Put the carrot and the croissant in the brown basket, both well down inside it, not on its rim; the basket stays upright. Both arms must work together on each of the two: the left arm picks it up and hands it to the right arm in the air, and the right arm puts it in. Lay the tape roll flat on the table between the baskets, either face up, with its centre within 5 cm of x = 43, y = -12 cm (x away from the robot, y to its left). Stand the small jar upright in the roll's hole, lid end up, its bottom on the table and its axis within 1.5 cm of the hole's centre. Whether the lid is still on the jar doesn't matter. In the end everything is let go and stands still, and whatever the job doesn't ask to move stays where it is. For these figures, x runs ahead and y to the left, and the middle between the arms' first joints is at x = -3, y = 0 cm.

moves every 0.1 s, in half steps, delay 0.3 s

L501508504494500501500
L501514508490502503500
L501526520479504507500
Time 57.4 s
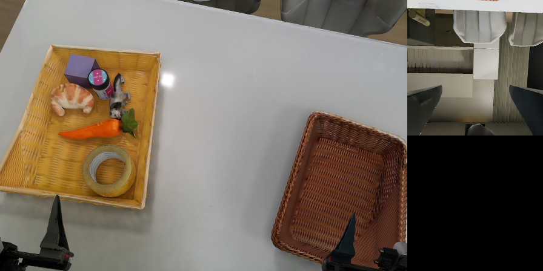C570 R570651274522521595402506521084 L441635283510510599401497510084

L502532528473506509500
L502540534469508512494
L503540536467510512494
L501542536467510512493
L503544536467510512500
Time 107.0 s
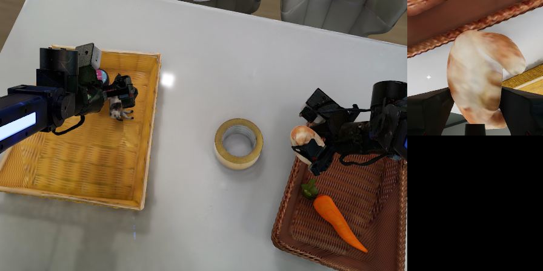C570 R553685321447580528439488422046 L456689351534582546407537502075

R563514492507496461490 L457520526477474529500
R562512492507496461490 L460518521477476527500
R556512493508496465490 L466516516481478525500
R544508496507498473490 L475512507484484518500
R534506498505498479490 L486510502489490511500
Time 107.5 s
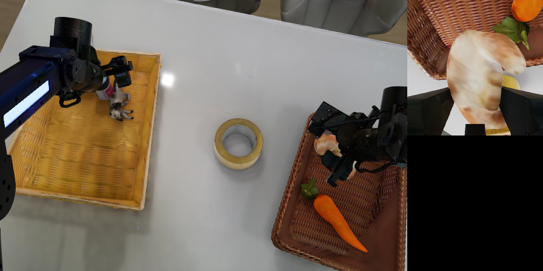C570 R566689319474591532443512419046 L447692360505593536403513481071

R530504498504498483490 L492506499493492505500
R526504497502500486490 L496504501495494505500
R522502497502500488490 L498504500496496502500
R518502498503500490490 L498504500496496502500
R514502498501500492490
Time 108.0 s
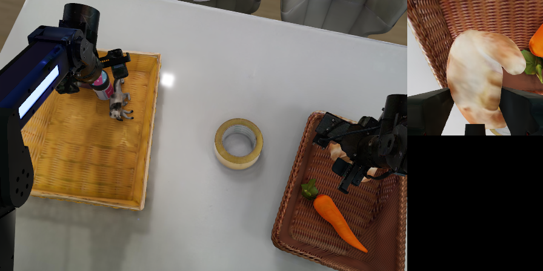C570 R574691318492593535450527418046 L442694363491595529404500471071

R516502498501500492490
R516502496501500492490
R516502496501500494490
R510500499
R504498499
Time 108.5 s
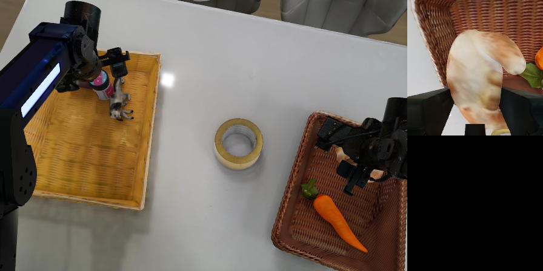C570 R577692318499593537453532418046 L441694364489596527405498470071

hold
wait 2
R501516496 L498512502
R501530496 L497524506
R502556498 L496542513500500500495
R500574498498502500490 L494552517
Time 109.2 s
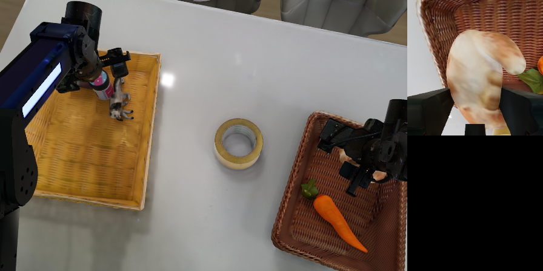C570 R579692318501592538455535418046 L441695363489596527405498470071

R500552498 L494534513
R500550500 L492532513
R501560504 L492536519
R498550500 L493530511
R498530500 L495520505
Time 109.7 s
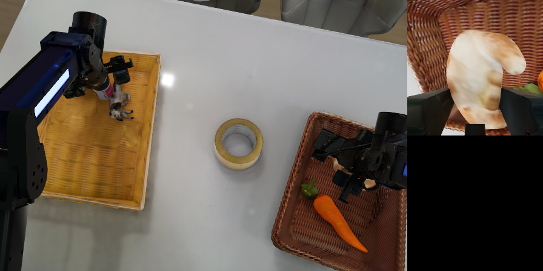C570 R579704317502593537454534418046 L441704365489596525405497469067

R501520504 L497508508
R500522500 L497508506
R500516500 L494510503
R500508500 L496504502
R500504500 L496500502
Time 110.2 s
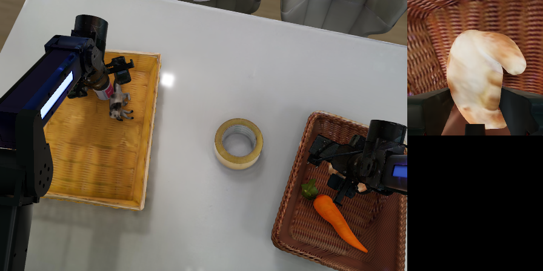C570 R579713317502593537454534418046 L441709367489596526405498469067

R498504498498502502523 L497500504500500500464
R498506496498502502523 L497500504500500500464
R498506496498502502516 L496500501500500500477
R498504496 L498500498500500500486
L498500498500500500486
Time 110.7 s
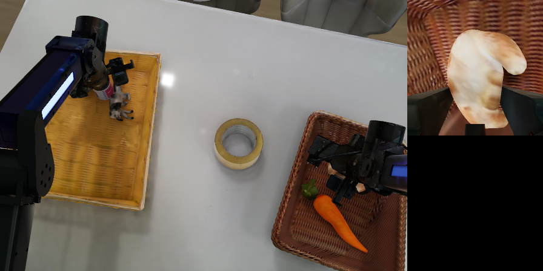C570 R579713317502593538454535418058 L440710368489596526405498469050

L498500498498500500486
hold
R500478500 L498488496
R500454500 L498476496
R508414499 L491444493
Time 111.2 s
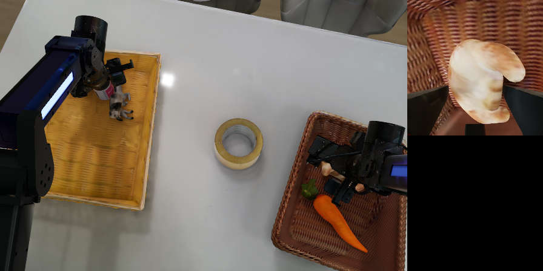C570 R579714317502593537454534418067 L440710368489596526405497468046

R516392496 L487414496
R540396485500500500513 L485398496
R559412476498498500513 L485402492
R555440475498498498512 L491430489
R534458484498496498505 L495452493
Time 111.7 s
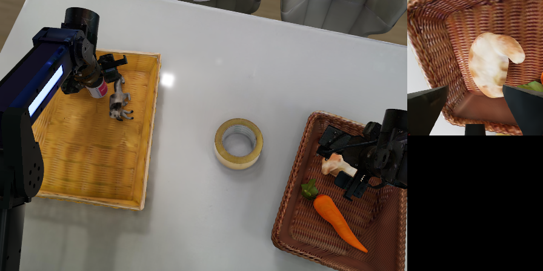C570 R582695317502592538452534419072 L437697366488596526405497468046

R511480493 L501478496
R500488500 L502488500
R500494502 L502492502
R501494504 L502492504
R501492504 L502492504
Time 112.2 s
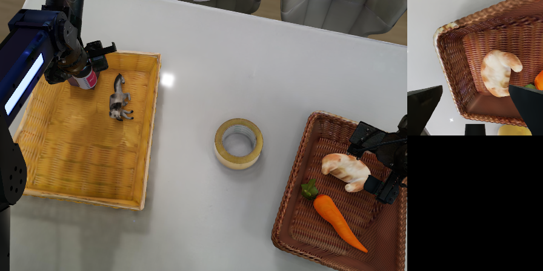C570 R590687313502593536452533418083 L435688364488596525405497468046

R501492504 L504492503
R500494502 L502492504
L502494504
L502496504
L502498504
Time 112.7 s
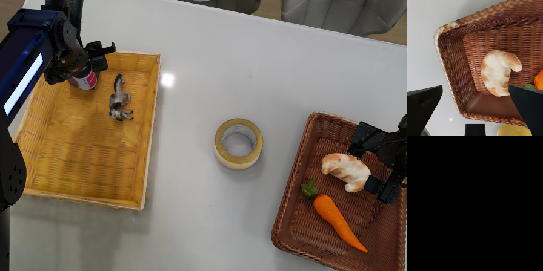C570 R590687313502593537453533418083 L435688364489596525405497468046

hold
hold
hold
L518500496500504500490
L531502490500508500490
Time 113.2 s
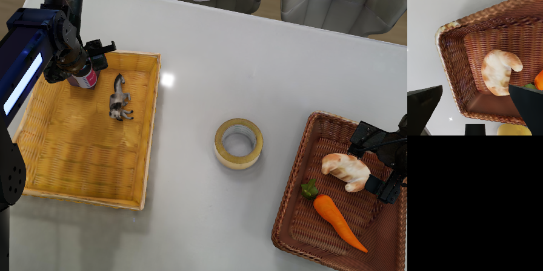C570 R590687313502593537453534418083 L435687364489596525405497468046

L554504481500512500490
L568504477502514500490
L573504475502514500490
L574502477502514500490
L572502477500514502490
L569502475500514502490
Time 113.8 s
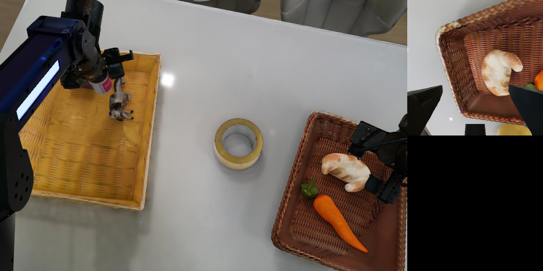C570 R591686313502593537453534418083 L446688360491596526403497476046

L548502482500508502490
L546502482500508502490
L552502479502508502490
L567504473500512502490
L552502481500510500490
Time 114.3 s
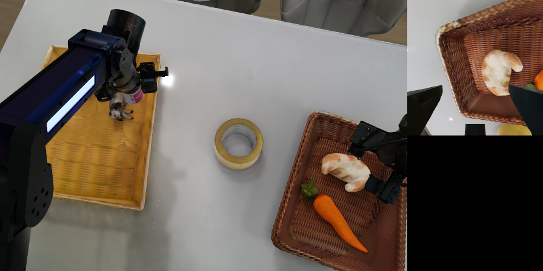C570 R591686313502593537453534418083 L463688355494596527401497488046

L552502481500510500490
L552504479500508500490
L569504473500512502490
L554502479500510502490
L550504480500508502490
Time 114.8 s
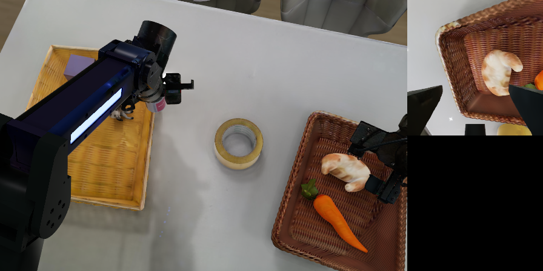C570 R591686313502593537453534418083 L476689350497596528400497498046

L550506480500508502490
L565508474500512502490
L552508477498510502490
L550508478498508502490
L550510478498508502490
